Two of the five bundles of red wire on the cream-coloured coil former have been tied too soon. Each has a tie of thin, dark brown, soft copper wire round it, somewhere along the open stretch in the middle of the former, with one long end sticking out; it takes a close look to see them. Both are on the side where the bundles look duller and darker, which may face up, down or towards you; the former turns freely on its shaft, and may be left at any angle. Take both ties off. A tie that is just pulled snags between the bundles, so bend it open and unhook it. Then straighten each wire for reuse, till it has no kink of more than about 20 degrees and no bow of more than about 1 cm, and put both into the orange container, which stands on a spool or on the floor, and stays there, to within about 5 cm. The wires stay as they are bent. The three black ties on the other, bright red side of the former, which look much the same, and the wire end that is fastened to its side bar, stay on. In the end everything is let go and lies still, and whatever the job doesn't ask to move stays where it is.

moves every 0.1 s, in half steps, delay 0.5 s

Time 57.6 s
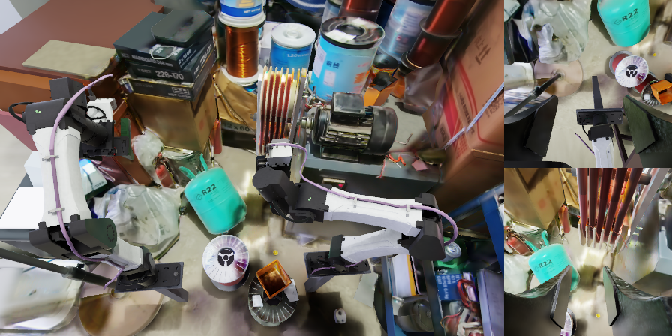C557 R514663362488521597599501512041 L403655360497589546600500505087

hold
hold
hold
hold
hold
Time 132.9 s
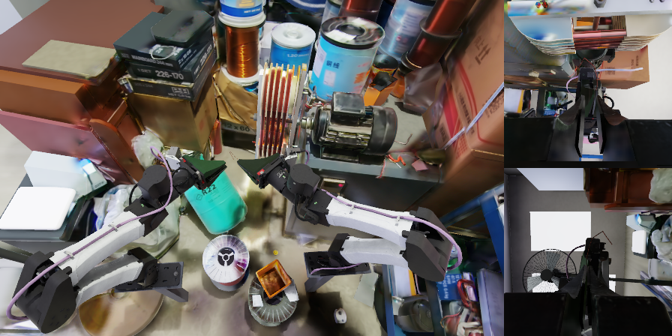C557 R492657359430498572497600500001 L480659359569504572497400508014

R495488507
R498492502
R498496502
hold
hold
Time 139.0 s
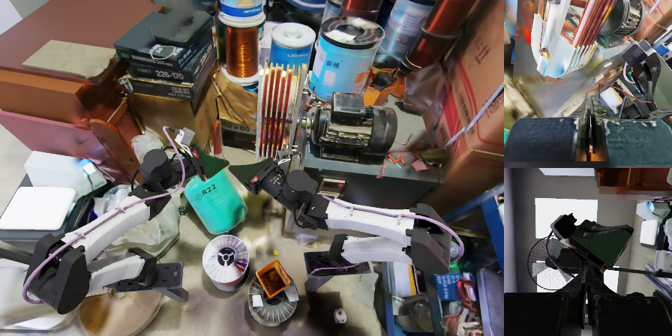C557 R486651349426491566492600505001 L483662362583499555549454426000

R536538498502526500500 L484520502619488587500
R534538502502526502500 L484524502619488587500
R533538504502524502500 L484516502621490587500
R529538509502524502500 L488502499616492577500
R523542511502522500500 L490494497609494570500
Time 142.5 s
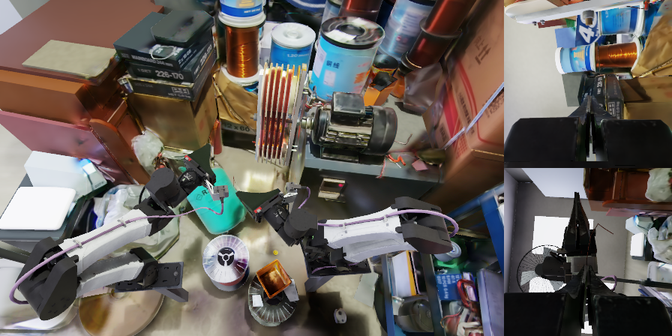C557 R491668338438492578495600507001 L469659373565496576493599512000

R501494510500498500500 L500498498483502478524
R500486520500496500500 L500498498467504458524
R502472534498492500500 L500496498441506426519
R497462541498486500500 L502496498420508402500
R491444545496480502500 L504494500405512388500
R485432546496474502500 L504492502397512379500
R482436538496472502500 L506498499393514377500
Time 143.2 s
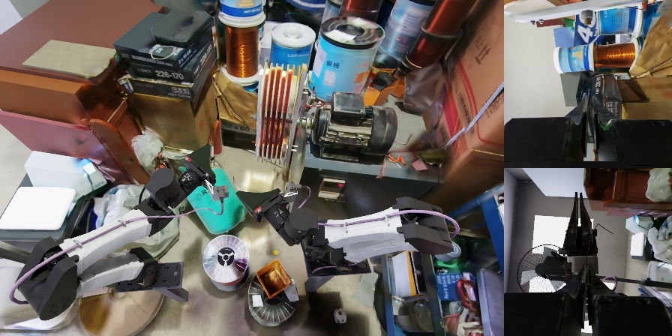C557 R492667339438491578495600507001 L469659373565496576496600509015

R483442530494472503500 L515504494391520376500
R482452518494474503500 L519506490391522374500
R483456514496476502500 L523502487391524372500
R483462510496482504500 L526498485399524379500
R485466510496486504500 L528496485407524388500
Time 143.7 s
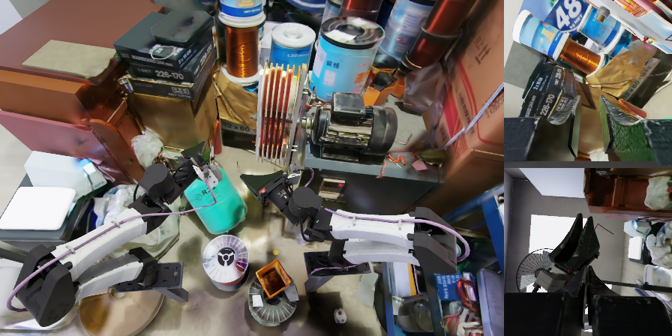C557 R494662351435494576498600507001 L468658373561492579552580468024

R487470508496490504500 L529496487423522412500
R489468511499492506500 L527494489440520430500
R491468509499496508500 L536492482453516461500
R491470509499498508500 L545492473460516486500
R493468507501500508500 L556494463460516507500
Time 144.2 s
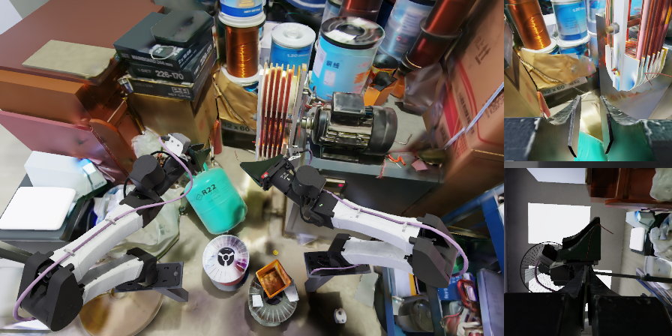C557 R494657356427496568499600504001 L467659373558493581581497441024

R493468509501500508500 L559500457460516519500
R493466509501500510500 L540514467464510518500
R495472509501500508500 L527530473464504522500
R499482506501500506500 L522540477465502524500
R500486504 L527534475467502524500
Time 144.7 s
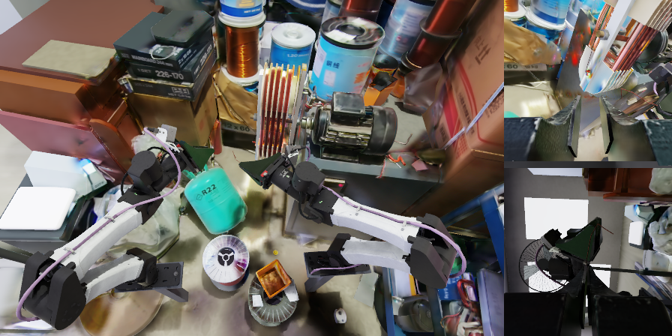C557 R493657356425498566500600503001 L471658371562498579570456444024

R500490502 L522526481472502519500
R500492500 L517526488478500517500
R500494500 L516526496482500514500
R502494500 L520522498483502514500
R502494500 L518514498485502510500
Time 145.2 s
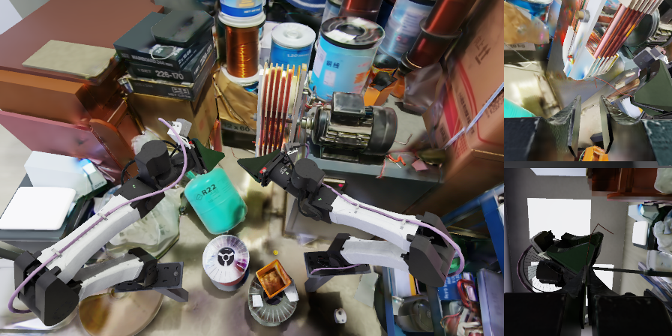C557 R492654357424497565498600502001 L479656365567514573570453446024

L518510500489502507500
L517508504493502505500
L514508502493502505500
L512504501494502505500
L510496499
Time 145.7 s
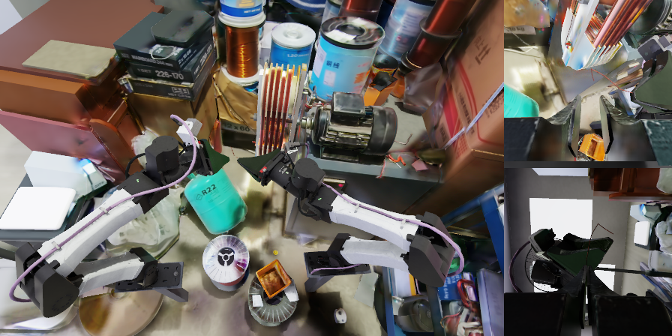C557 R492653357424496565497600503001 L482659363566525571573454449024

L510494499
L510496499
L510496499
L508500497
L504506498
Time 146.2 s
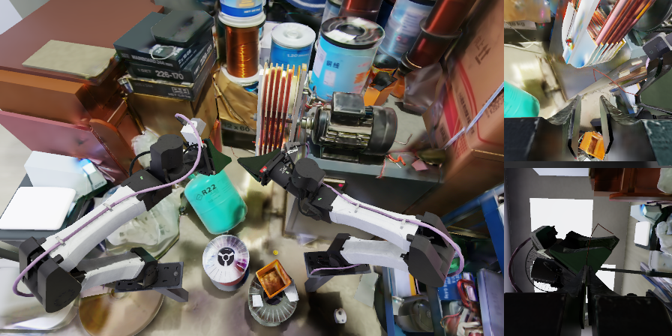C557 R492653357424496565497600503001 L483660364565528570574454450024

L500508498
L500506498
hold
hold
hold
hold
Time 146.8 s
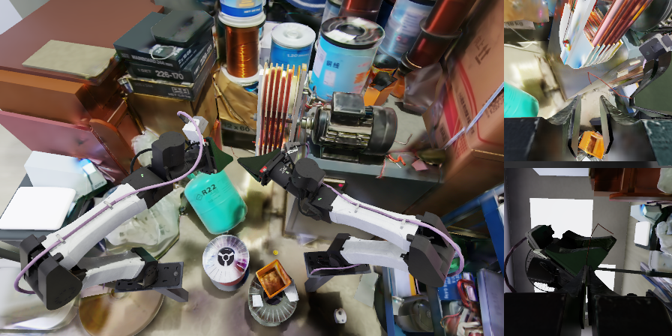C557 R492653357424496565497600503001 L484659364566529570573454450024

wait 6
L502496502503504490500
L502496502504508481500
L502494502506514469500
L504498498508518461500
L505492493511522454500
L511474489516526450500
L511462487519526452500
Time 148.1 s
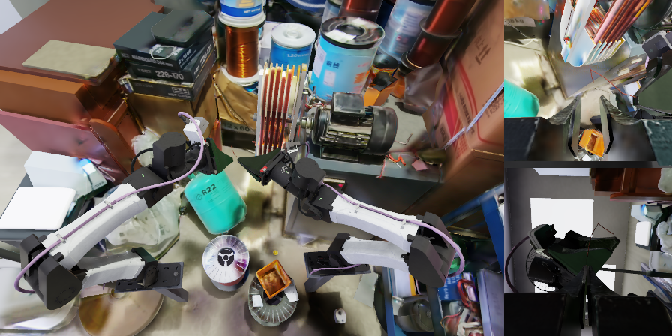C557 R492653357424495565496600503001 L485660364566530569573454450024

L510458485519524456500
L508466485514522464500
L507480487509518473500
L503490488506514481500
L501498488503512488500
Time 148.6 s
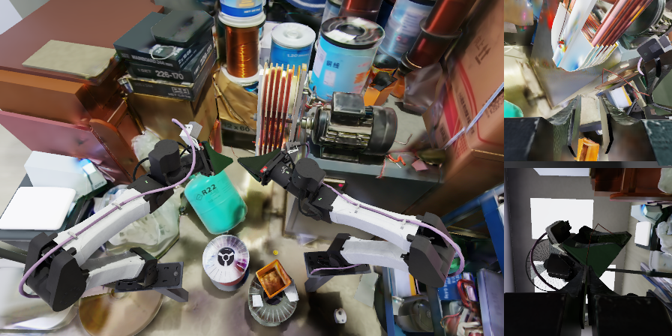C557 R492653357424495565496600503001 L484663366574515566561442445024

L499504488501508492500
L497512490500506496500
L495516493498506496500
L495516494
L498508496
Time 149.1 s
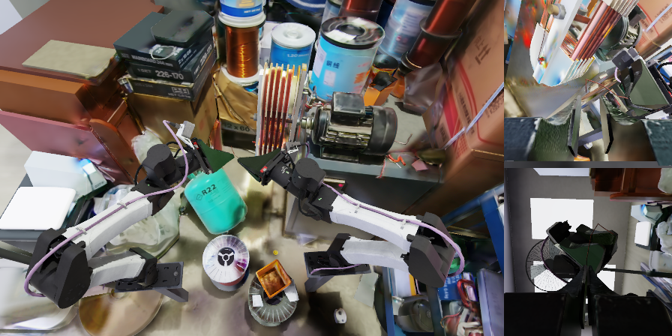C557 R492653357424495565496600503001 L486657365580497560546438436024

hold
hold
hold
hold
hold
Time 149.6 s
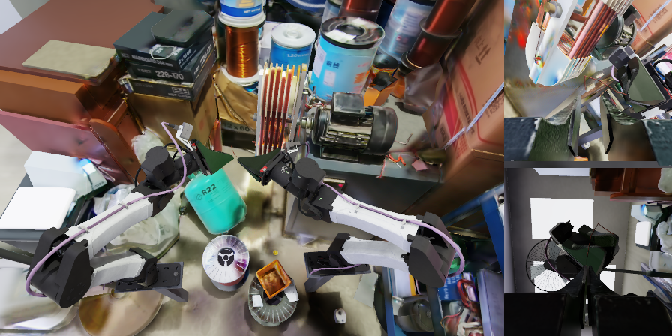C557 R492653357424495565496600503001 L485658364581495558542437435024

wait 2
R495502494
R493502489500498500500
R488500485500496500500
R488502481500494500500
R486502480500492500500
R485502478500492500500
R485502478500494500500
R486502480500494500500
R488502483
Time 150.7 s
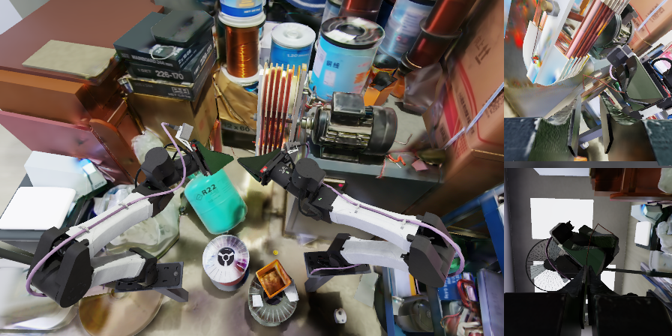C557 R492653357424495565496600503001 L485658364582494557541436434024

R493502489
R493502489
R493502491
R493502491
R495502494
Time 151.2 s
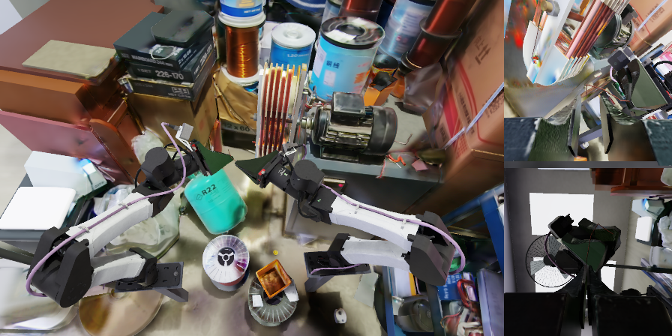C557 R490653354422495563496600503001 L485658364582494557541436434024

hold
hold
hold
hold
hold
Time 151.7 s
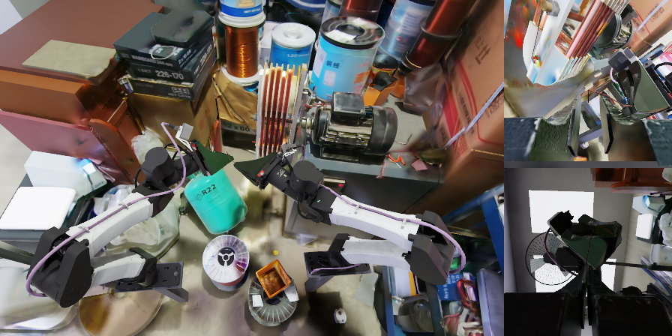C557 R490653353421495561496600503001 L485658364582494557541436434024

hold
hold
hold
L500500500500500502476
L500500500498500502476
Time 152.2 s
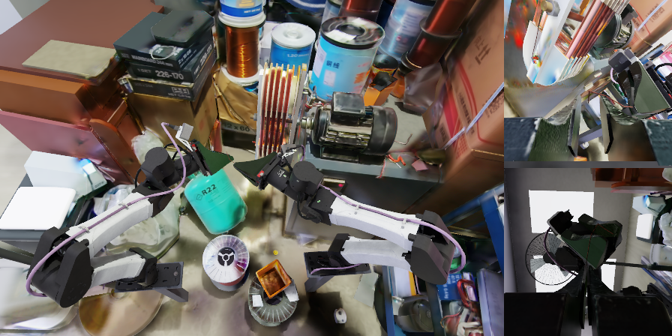C557 R489653353421495562496600503001 L485658364582494557541436434024

L500500500500500500489
hold
hold
hold
R502502496500502500500 L500498500517498512500
R503502490500504502500 L500498500535496524500
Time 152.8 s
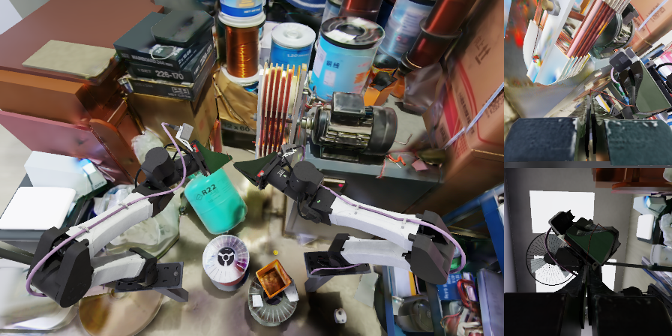C557 R489652353421495562496600503001 L485658364582495557541436435001

R506504485503508506500 L500498500563494543500
R510506479503512508500 L498496500585490559500
R517506476505514511500 L496490502602488567500
R522502477506516513500 L494484505613486572500
R526506483506518513500 L491482509619486573500
R526510485507520511500 L489486511621484575500
R529516487507520511500 L487490510622482577500
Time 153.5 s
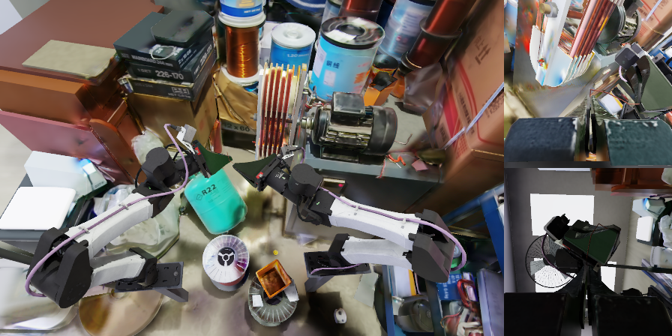C557 R489653352423495564496600503001 L486660364583496556548452426001

R531518488507520511500 L485490512624482576500
R532516494508520513500 L483484514626480576500
R530518497508522513500 L482478516628480576500
R528522501508522513500 L480470516631480573500
R527526503508522513500 L480466516633480573500
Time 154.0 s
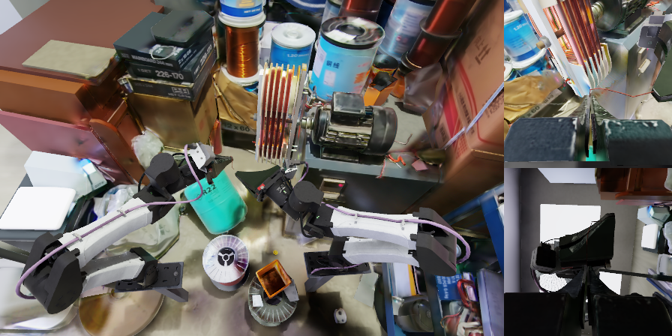C557 R491656347430489570490599505001 L487661363585495553552527419001

R527524507508520513500 L482464514626480566500
R527520511508520513500 L484464516618480559500
R525512511507518511500 L486464516596482545500
R523506509505516507500 L485462514578484533500
R519506506504510504500 L471448524556476516500
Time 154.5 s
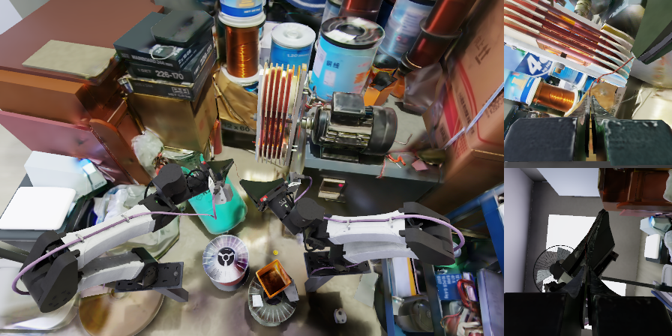C557 R494662344437483576485598509001 L487664363586499550522590462001

R512514503502504498500 L456442533540468501500
R508522501501502492500 L456450535528468495500
R506528499501500488500 L445446543523462489500
R506532497501500488500 L435442548520458486500
R506534495500500486500 L428438553520454484500
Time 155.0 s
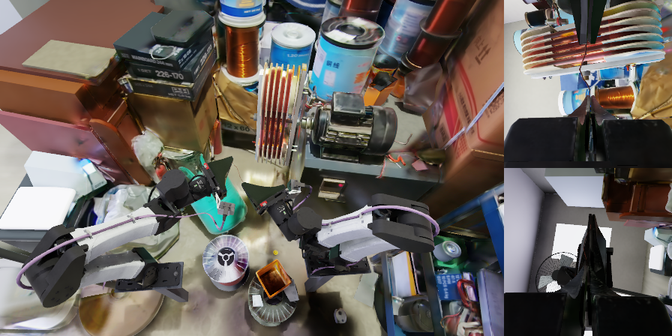C557 R496666345445477580479597514001 L487663364586500550491598517001

R506536497500500486500 L426438555520452484500
R504540496500498484500 L420436558520450482500
R503540494500498484500 L416434560520448482500
R503542494500498484500 L413432562518446480500
R503542494500498482500 L409432565518442480500
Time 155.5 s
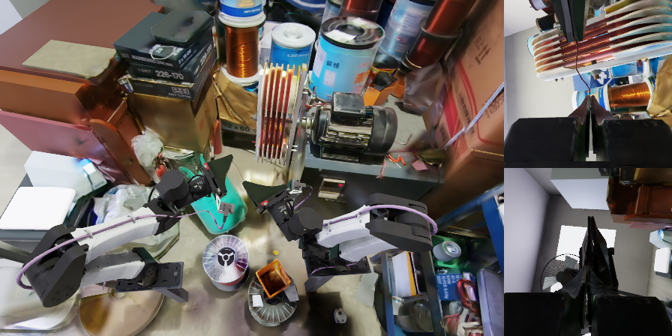C557 R496664345446475581477596515001 L487661364586498550488596526001

R501544492500498482500 L405428567520440478500
R501544492500496482500 L399426568520438478500
R501544492500496482500 L401426568520438478500
R501542490500496482500 L401428568520438478500
R501542490500496482500 L401428568520440478500
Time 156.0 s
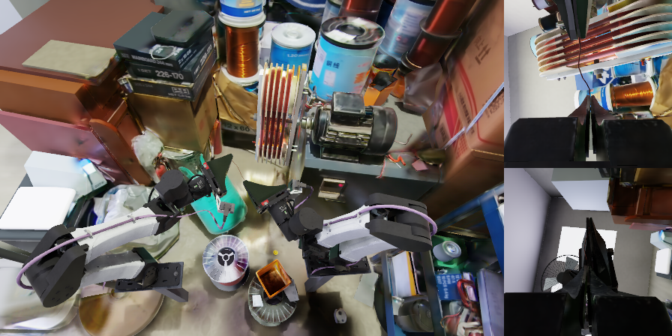C557 R496664345447475581476596515001 L487660364586496550488595528001

R501542490500496482500 L401428568520440478500
R499542490500494482500 L401428568520440478500
R499542490500494482500 L401428568520440478500
R499542490500494482500 L401428568520440478500
R499542490500494482500 L401428568520440478500
R499542490500494482500 L401430568518440478500
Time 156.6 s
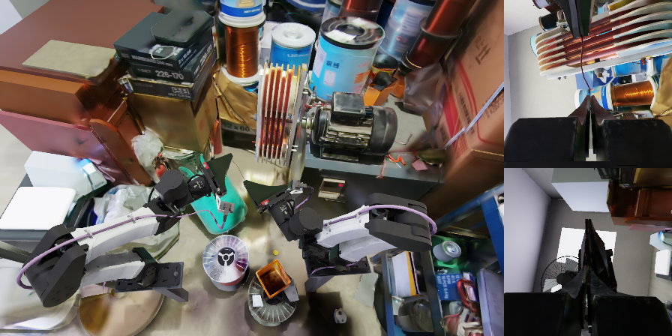C557 R497664346448475582477596515001 L486660364586496551488595528001

R501544492500494482500 L401430568515440476500
R501548494500494482500 L401430568511440473500
R504548496500494482500 L401430568508442469500
R504550496500494482500 L403430568504442467500
R504552496500494482500 L403428566502442466500
R502552496500494482500 L403428566502444464500
R502552496500494482500 L403428566504442467500
R501548494500494482500 L403426566508442469500
R501548492500494482500 L405424563511442473500
R501548492500494482500 L405424563513442472500
R501548492498494482500 L405424563513442474500
R501548492498494480500 L405424563513442474500
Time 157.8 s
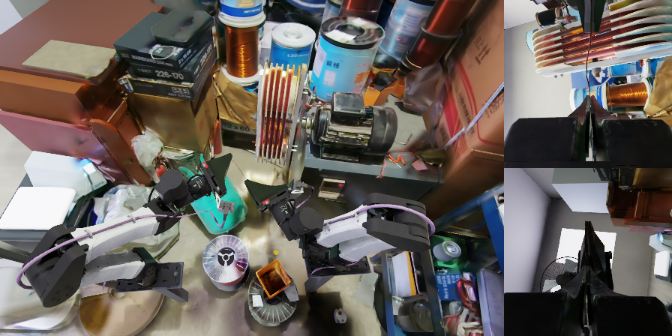C557 R498665346448474582477596515001 L486660364586495551492597522001

R499548492498494480500 L405424563513442474500
R499548492498494480500 L405424563513442474500
R499540494498494484500 L420436554512452479500
R499532494499496488500 L437450544510462483500
R500524496499496490500 L451462532507470487500
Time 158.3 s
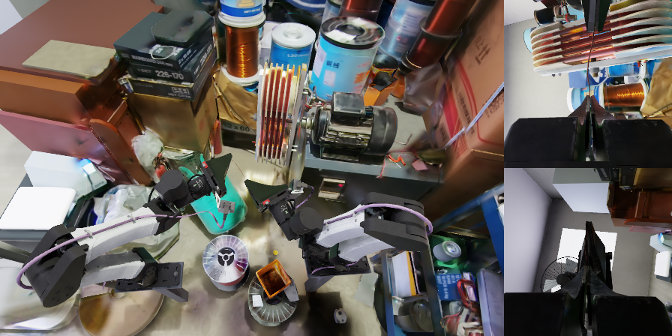C557 R498665347448474582476596516001 L486660364586495552493598521001

R500516498499498494500 L466474522505480491500
R500508498500498496500 L481486512504488496500
R500500500500500500500 L496498502500498500500
L494498505500498500524
L492498503500496500524
L481498496502496500518
R498506498 L472494487
R491518493501496490500 L448494472
R486528487502494482500 L433490457
R479546478505490471500 L428492452
R471564471505486459500 L436498449
R463584462508482447500 L455506459498506500500
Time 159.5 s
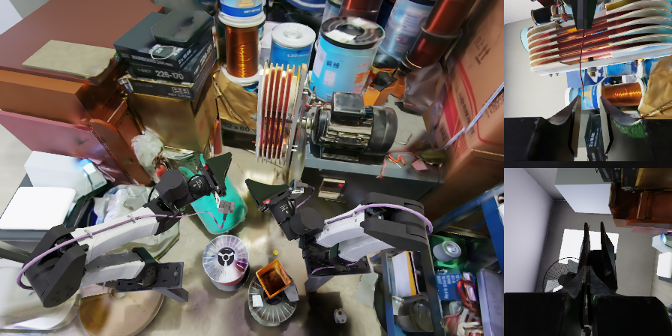C557 R498664347449473582475595516001 L485662364585497552492598519024

R461600456509478439500 L470512465496508502500
R462610452508476433500 L489514477494508503500
R466614452510476430500 L498514486494508501500
R474614449510474432500 L505510491496506500500
R480610450513474434500 L503506494
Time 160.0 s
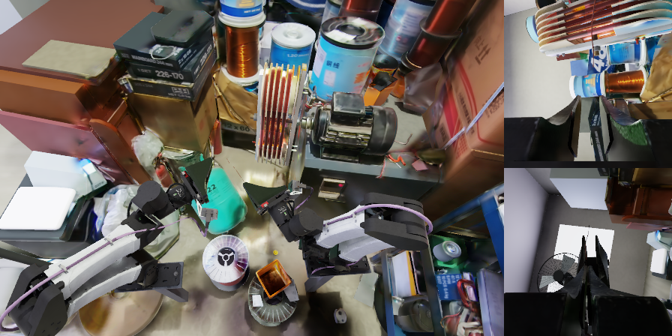C557 R495668344443477579483597517001 L470659357582493556493597523024

R488608449513472436500 L501502494
R494608448513472436500 L501500494
R502606445513470438500 L501500494
R508606445513470438500 L500496496
R514606446513470438500 L500496496
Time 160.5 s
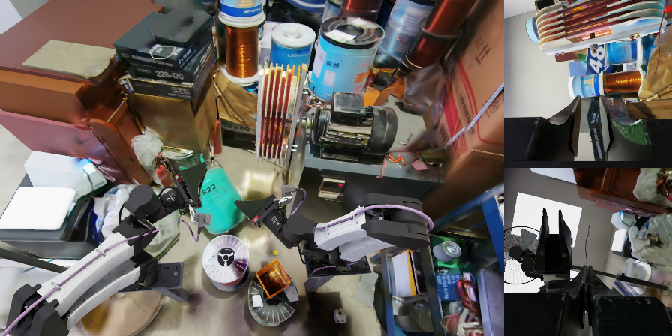C557 R489682336430493571511597521001 L468661355583495555492597521024

R520604447515470438500 L500496498
R526602449515468440500
R530596450515468442500
R537592453514466444500
R541588453514466444500
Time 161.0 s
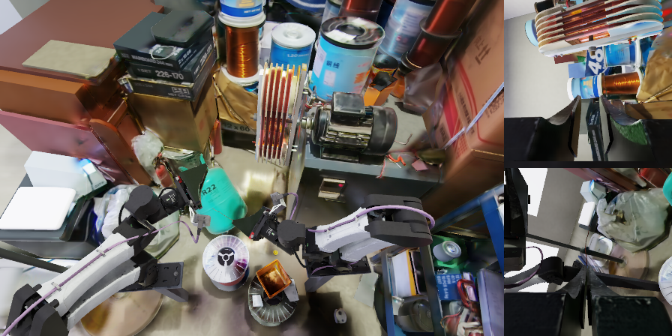C557 R487697327420513559537587531001 L468662355584496554492598520024

R547584454514466446500
R551584454514464446500
R557580457514464446500
R562576459514464446500
R566572460514464446500
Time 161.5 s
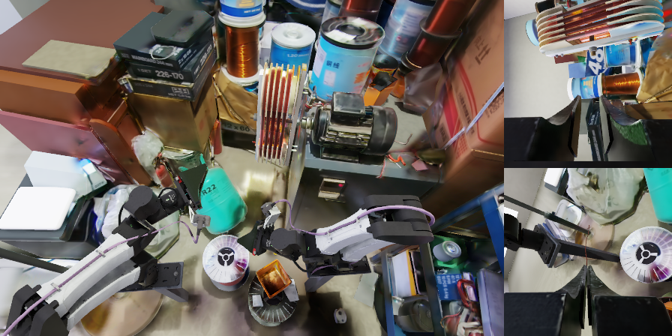C557 R491713318418535546556569546001 L468661354584495554493598520024

R570568464512464448500
R573562467512464448500
R575558469512462448500
R577552471510462450500
R572544476509466455500
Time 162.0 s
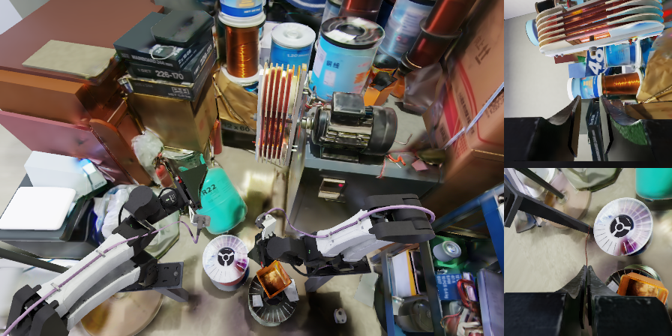C557 R499726309424556533561547563001 L468661354584495554493598520024

R564536482508472461500
R557530485506476467500
R549524488507480471500
R545522489505482473500
R541520491505484475500
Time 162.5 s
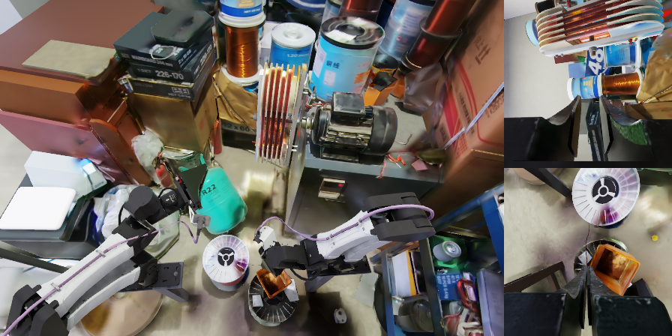C557 R510736303436573522556526578001 L468661354584495554493598520024

R532516496504488479500
R532516496504490479500
R532516496504490479500
R536518496504490479500
R532516498502492482500
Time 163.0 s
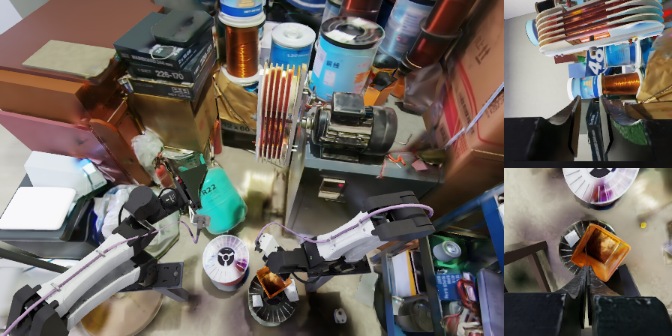C557 R517740301444581517549516586001 L468661354584495554493598520024

R532516498502492482500
R532516498502492482500
R530514501502494484500
R526512501502496486500
R524510501502496486500
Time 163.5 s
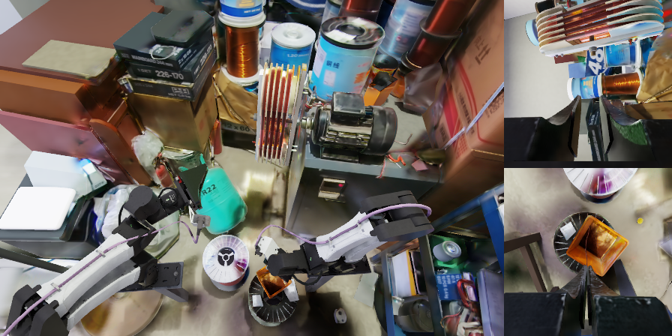C557 R520742300447584515545512588001 L468661354584495554493598520024

R524510501502496486500
R524510501502496486500
R520508502503498488500
R514506500501498492500
R508502501
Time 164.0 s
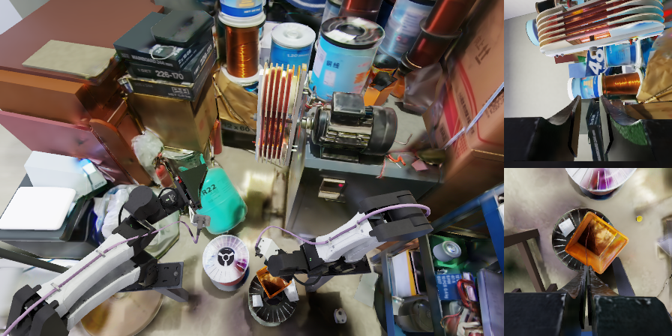C557 R521742299449585515544511589001 L468661354584495554493598520024

hold
hold
hold
R496498500
R496498500
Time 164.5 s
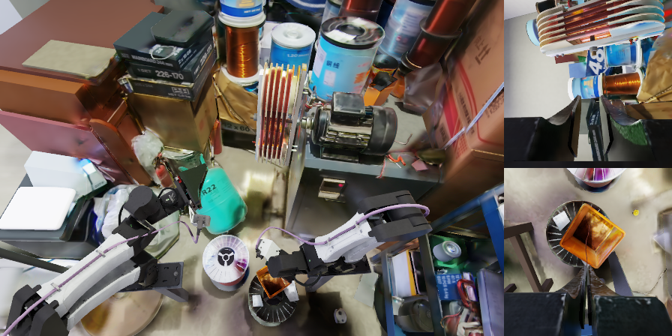C557 R524743299454587515543508590001 L468661354584495554493598520024

R496498500
R496498500
R496498500
R496498500
R496498500
R496498500
R496498498
R496498498
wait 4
R496510500
R494520499
R496540498496500498500
R500554500
R502562500
R504562502
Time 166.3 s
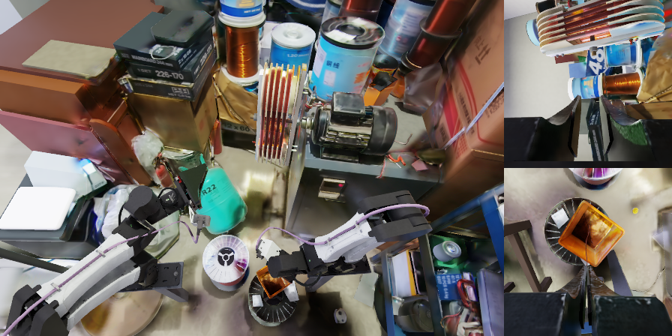C557 R524744299454588514542507590001 L468661354584495554493598520024

R504542502
R500534502496498504500
R498532502497498506500
R511540505
R517530504
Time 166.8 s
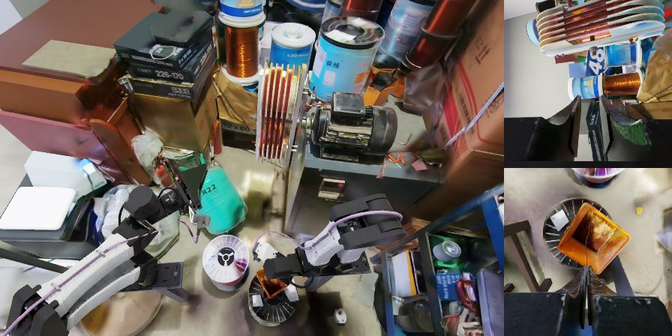C557 R523752299456589513542507590001 L468661354584495554493598520024

R515522504
R515520504
R523526507
R527522507501502494500
R525520507
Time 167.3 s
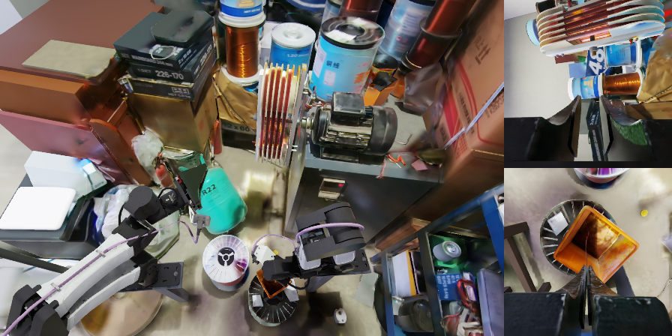C557 R521759298455588512542509590001 L468661354584495554493598520024

R523522505
R525522507501502494500
R523518505
R519510506502500496514
R519508506502500496514
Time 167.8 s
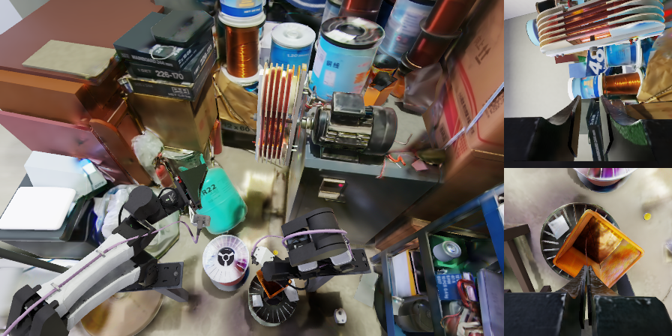C557 R520762298453587511541511591001 L468661354584495554493598520024

R521508506502502496511
R525510507501502494500
R525510507501502492500
R525508507501500492500
R519504506
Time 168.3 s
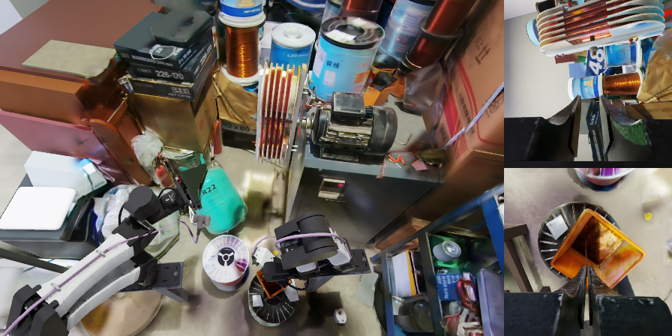C557 R520764298453587511541511591008 L468661354584495554493598520024

R517504504
R514504502
R510502501
hold
hold
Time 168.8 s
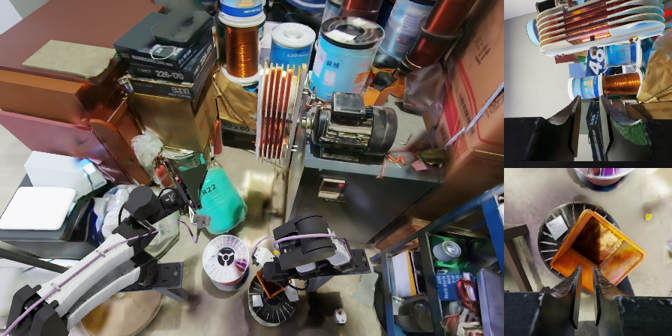C557 R520764298453587511541511590014 L468661354584495554493598520024

hold
R502480500
R504458500
R504422498
R508400497
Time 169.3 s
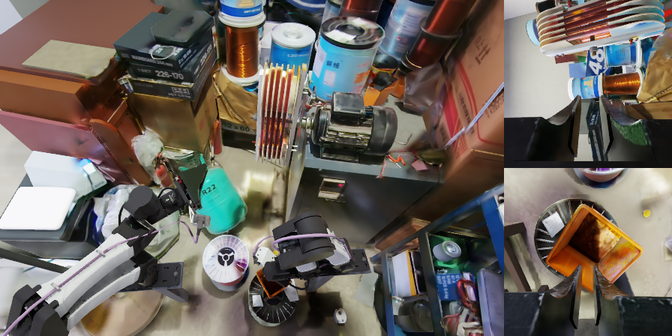C557 R522765299454588511541510591014 L468661354584495554493598520024

R528400501503502492500
R545410503504502481500
R551430506505502475500
R547440505505502475500
R541454503506502479500
R530460501504502483500
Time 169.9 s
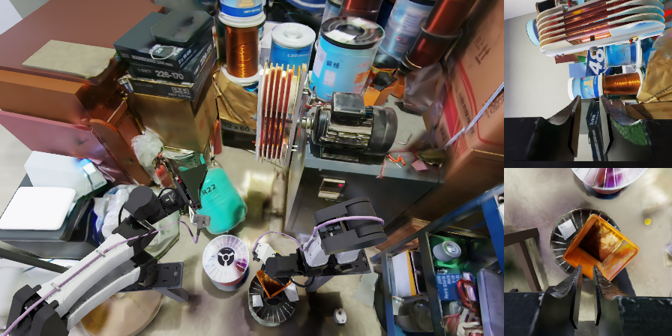C557 R519750298447584510540515590014 L468661354584495554493598520024

R518466498503502490500
R506468497
R498474496
R491476495
R485476496501502506500
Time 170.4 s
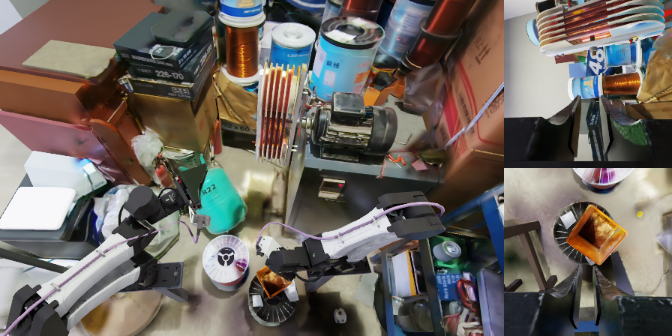C557 R524737299452587511541511591014 L468661354584495554493598520024

R481476494501502508500
R479474494501502510500
R481478496501502508500
R490488501501502506500
R498496502
